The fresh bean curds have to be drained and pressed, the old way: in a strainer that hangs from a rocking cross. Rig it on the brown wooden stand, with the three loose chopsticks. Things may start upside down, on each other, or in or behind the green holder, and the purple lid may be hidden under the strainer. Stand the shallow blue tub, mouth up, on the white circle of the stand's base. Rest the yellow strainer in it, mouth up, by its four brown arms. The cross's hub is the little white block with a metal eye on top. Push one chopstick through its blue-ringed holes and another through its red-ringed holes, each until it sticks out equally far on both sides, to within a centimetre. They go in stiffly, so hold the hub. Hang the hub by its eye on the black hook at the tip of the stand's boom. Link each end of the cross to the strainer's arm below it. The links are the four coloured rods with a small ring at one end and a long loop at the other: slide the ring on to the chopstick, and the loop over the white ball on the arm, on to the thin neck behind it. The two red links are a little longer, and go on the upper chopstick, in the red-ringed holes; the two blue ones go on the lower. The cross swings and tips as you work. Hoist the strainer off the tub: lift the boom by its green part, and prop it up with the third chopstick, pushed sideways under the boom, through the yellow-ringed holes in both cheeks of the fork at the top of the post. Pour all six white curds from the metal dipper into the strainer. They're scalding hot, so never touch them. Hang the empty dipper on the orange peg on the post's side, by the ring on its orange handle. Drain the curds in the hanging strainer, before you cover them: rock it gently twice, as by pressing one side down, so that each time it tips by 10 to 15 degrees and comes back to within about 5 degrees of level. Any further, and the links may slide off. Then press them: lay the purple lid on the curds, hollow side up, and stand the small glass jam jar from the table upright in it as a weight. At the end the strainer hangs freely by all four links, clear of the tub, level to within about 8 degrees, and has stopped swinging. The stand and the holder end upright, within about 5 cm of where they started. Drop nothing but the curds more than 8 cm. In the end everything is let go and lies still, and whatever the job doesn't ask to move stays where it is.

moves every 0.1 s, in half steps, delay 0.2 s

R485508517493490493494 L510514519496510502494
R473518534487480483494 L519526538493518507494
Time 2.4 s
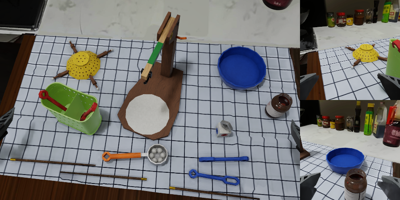C566 R600668313468525591594500533079e568658198 L398673328541530586590501456079e428665220

R468518543484476479491 L526530550491522509491e431482520
R468518543484476481493 L528532548491524507493e425476520
R466518545486474481490 L528540542489524507490
R466520545486474481493 L528538546491524507493
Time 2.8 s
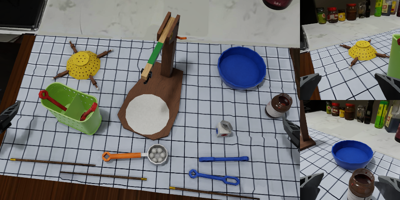C566 R595672320460537584589493546069e576656202 L402677336550536579584503446070e420663224

R468518543484476481491 L526532550491524507491e442474551
R468518543484476479493 L524532550491522507493e442468553
R468518545486476479490 L524536546489522509490
R470518545484476481493 L528534546491524507493
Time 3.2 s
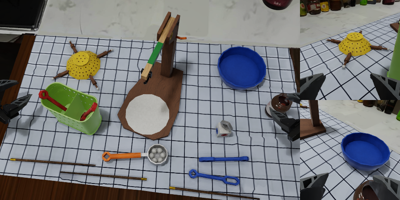C566 R588676328452552570578488562057e586652212 L407684345560544567573503432058e408658234

R470516545484476481491 L526530548491524507491
R470514545486476479494 L524532548491522507493e473460581
R482506530493486489500 L515516531494512504500e476468544
R486504525493488491493 L510518523495510506493
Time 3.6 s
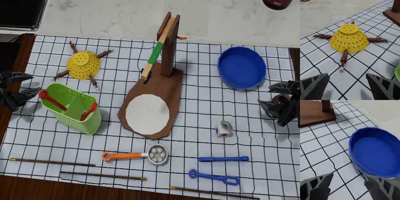C566 R581681336449567555564486576045e594647225 L412691354567552553561502420047e402653248

R484510525491486489493e518472549 L512522525494514504493
R482506530493486489500e516472549 L514516529494514504500
R494504519495492490500 L508510521496506502500
R491504515495492492493 L505502510e489482513
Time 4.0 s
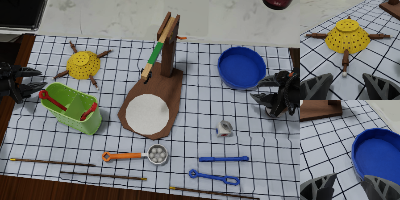C566 R577683341450574545554486583037e597643235 L415695360570556544553501415039e400647258

R493506515496492494493 Le484486499
R491502517496494494500 L496508494
R491502513496494496500e508482523 L500504498
R491502511498494496500e510480519
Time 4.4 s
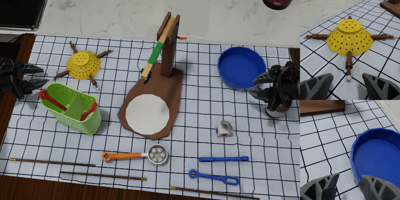C566 R575685344451578539549487586031e598640241 L415696362570557543551500414039e399644262

R499504510497496494500
R497502510498496496500 Le488488499
R493502511498496496500 Le486486499
R495502506 L500504496
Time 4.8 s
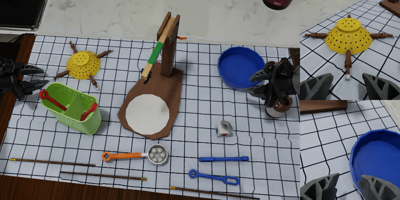C566 R574686346452580536545487588031e599638245 L415696362571557542551500414039e399644262

R496500504e506488505
Re508488503
R506500499
hold
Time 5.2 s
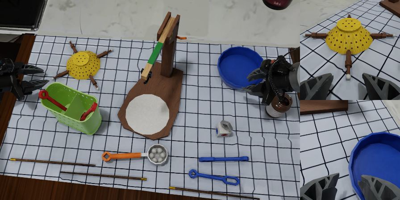C566 R573686347452581534543488589031e598637247 L415696361570557542551500414039e397643261

hold
hold
hold
R485518511500508500500 L513512509
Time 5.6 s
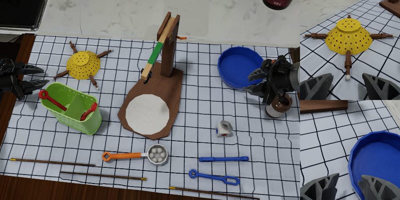C566 R573686347453581534543487589031e599636247 L415696361570557542551500414039e397643261

R472534520500516500500 L523522514
R467530511498508500500 L523518512
R471524509498506500500 L517514511
R477522514500510500500 L515512513
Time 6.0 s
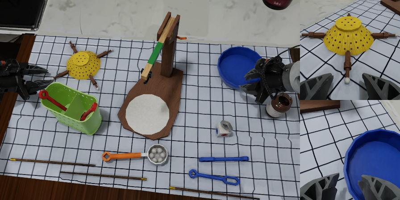C566 R571690350456581538550487586031e597638248 L418699363570557542551500414039e399643263

R473522510500508502500 L517512511
R478518506500506502500 L515510511
R482514506 L511508507e499492510
R486512505 L511506507e499492508
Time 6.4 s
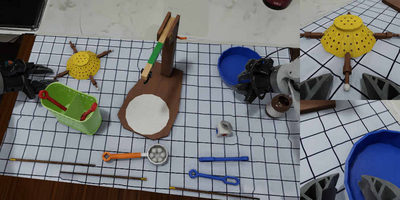C566 R567694352458581540555488582031e594641248 L421701365570557542551500414039e401644265

R490512505 L506508503
R493508507 L506506505
R493508507 L509506507
R490508505 L509506507
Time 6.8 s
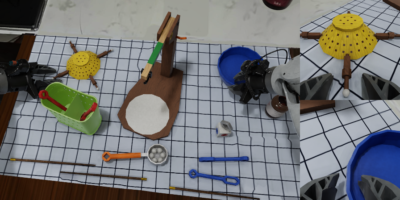C566 R565696353458581540556488582031e593642249 L423703366570557542551500414039e401643266

R490510505 L511504507
R492506505 L506502505
R496502502 L502500504
R496500502500502500470 L500500502500500500462
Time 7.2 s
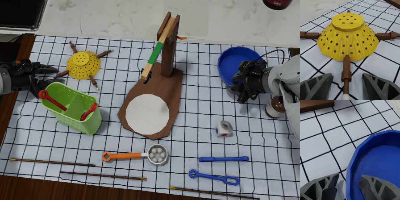C566 R564698354458581540556488582031e592643250 L424704367570557542551500414039e402644267

R496500500500502500470 L502500502500502500462
R494498501500498500485 L502500502500502500477
R496498500 L502500502500500500488
L500500500500500500488
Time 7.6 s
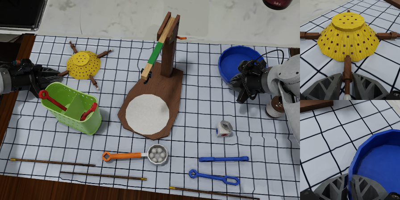C566 R564698354459582541557488582005e592643250 L424704367571557542551500414013e402643267

L500500500500500500488
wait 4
L502470498
L502440496
L500420498
L500450500
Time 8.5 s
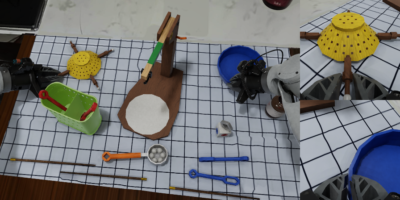C566 R564698354458582540556488582005e592643250 L425701366570558541551499414013e401643266

L507458485496502494490
L511448467487500491490
L511434467489500491490
L508460479496500494490
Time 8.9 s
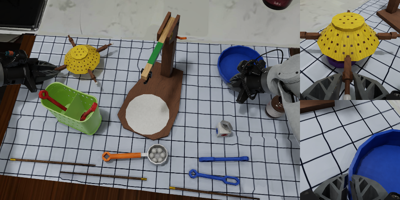C566 R564698354458582540556488582005e592643250 L426690364572557539551495414013e397642262

L508462477494500495490e474484478
L513448465489500491490e468476473
L515442461489502493490
L510466473494502497490
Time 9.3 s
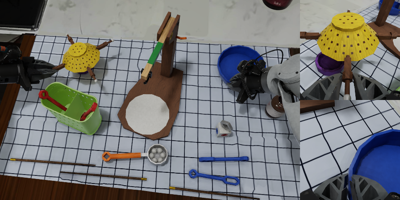C566 R564698354458582540556488582005e592643250 L429680358576555536550486415013e393640257

L510462475494500495490
L515448465487500491490
L517438460487502491490e472470476
L510462477494500495490e477472484
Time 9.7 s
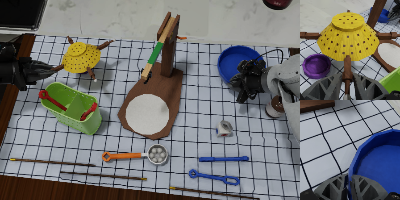C566 R564698354458582540556488582005e592643250 L432671351578554531549477416013e388637253

L512470473494502497490
L521460458487502493490
L522442456487502491490
L512462473494500495490
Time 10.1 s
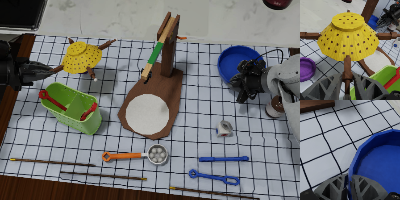C566 R564698354458582540556488582005e592643250 L435662345581552527547468418013e384633249

L514466473494500495490e481472484
L521456462487502491490e476464480
L516468471492502497490
R498470498 L514476477494500497490
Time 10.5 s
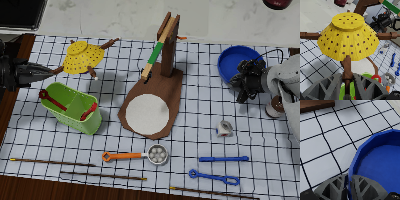C566 R564698354458582540556488582005e592643250 L439653338585548522545459421013e381629245

R496440494 L516470471492502495490
R498428498 L518468470492502495490e483466485
R484456477502492500496 L521462466490502495490e480460482
R470482456502486500496 L524464456488502495490
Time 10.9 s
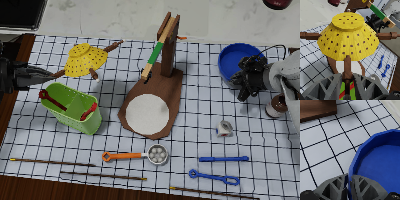C566 R563691353458582540556489582005e593642249 L442647332587546519542452423013e380626242

R463500445500484500496 L530460451487502491490
R463504443500484500496 L532460451485502491490e492486477
R461504443500484500496 L532462451485504491490e492480479
R461506445500482500496 L530468447485504493490
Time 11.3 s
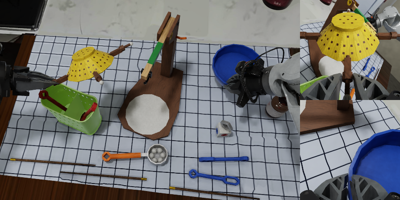C566 R556687345455581537548488587005e596641245 L448639323589543514538442428013e377622238

R457506447500482500496 L531474445483504491490
R457504447498482500496 L533480443481504492490e486450471
R452504452498478500496 L533494441479504492490
R448504456500476500496 L535504439477506494490
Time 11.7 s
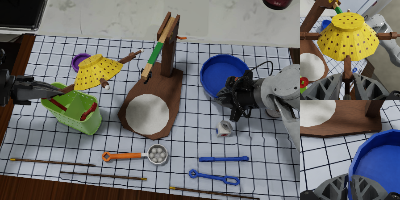C566 R548687335451581531537488592005e598641239 L454632313593537507532431435013e376617233

R445504463500476500496 L535510439473506492490e494468482
R443506465500474500496 L533518439471508490490
R437504471500474500496 L531528441469508491490
R436502473500474500496 L531532443465508491490
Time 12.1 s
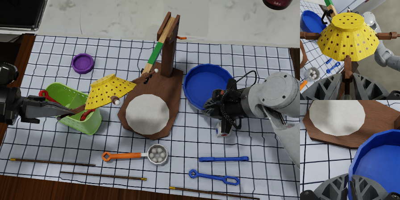C566 R537688326446582522521488597005e598641239 L461632301595531498525419447013e374611228

R434500478500472502496 L531536445465508491490
R434500478500472502496 L529540445465508491490e494466521
R436500479500472500496e489496537 L529540445463510491490e493462533
R436502479500472500496e489492539 L529540445463510491490
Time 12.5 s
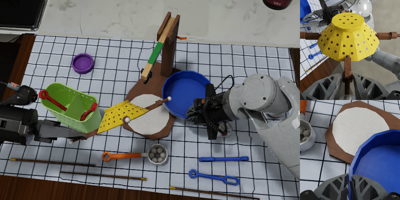C566 R525689320443581510502488599005e595643243 L467639290597522487517407466013e373608229

R463500489502484500496 L515526469478504496490
R467500489500486500496 L512522473482504496490
R463502487500484500496 L518522472479504494490
R459500487500482502496e492492527 L517526468478506496490
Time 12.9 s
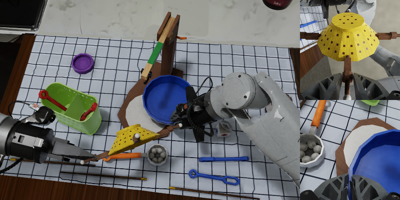C566 R515689317442582502486488598005e593642250 L472645282597514478511402485013e373603234

R477500492500490500496e504484520 L508516479486504497490
R486500495500492500496 L501506492494500499490
R483502493500492500496
R479502492500492500496
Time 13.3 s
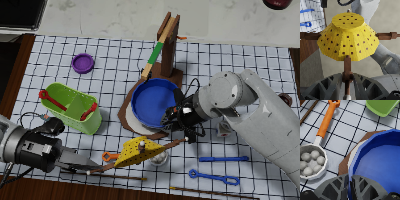C566 R508689315442581496476488596005e591641254 L474648277596509474508400495013e373600240

R481500494500492500496e501488516
R486500495500494500496e503484516
R492502499500496500496
R492502497500496500496
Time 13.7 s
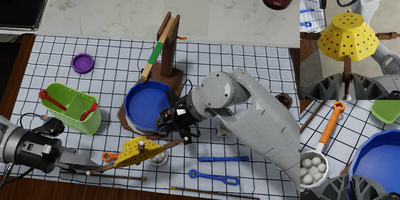C566 R504689313442581493471488595005e590640257 L474649277596508475508400496013e373600240

R488500495500494500496
R488500495
R494500499e505488510
Re507486507
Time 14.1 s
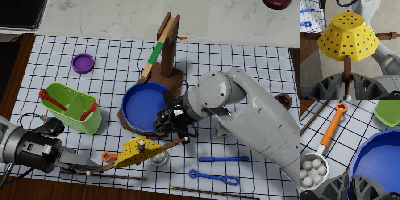C566 R503690313443582491468488594005e590639258 L474649277596508475508400496013e373600240

R504502502
hold
hold
hold
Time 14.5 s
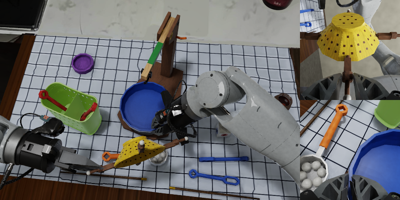C566 R502690313443582491467488594005e590638260 L474649277596508475508400496013e373600240

hold
R502514500501496492496
R506528501502492482496
R500520502503494488496
R494508503
R498508502e505488508
R498510500e505488508
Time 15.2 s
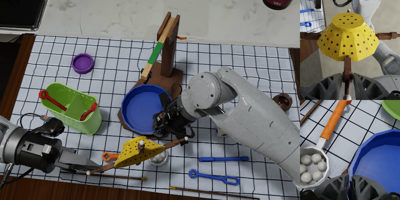C566 R503694313450586490464489593005e589638262 L474649277596508475508400496013e373600240

R504508500
R504506500
R502504500500500498526
R502504500500500498526
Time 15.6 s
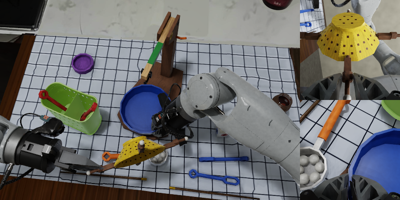C566 R502695313449586491464489592005e589636263 L474649277596508475508400496013e373600240

R502500500500500500517
hold
hold
hold
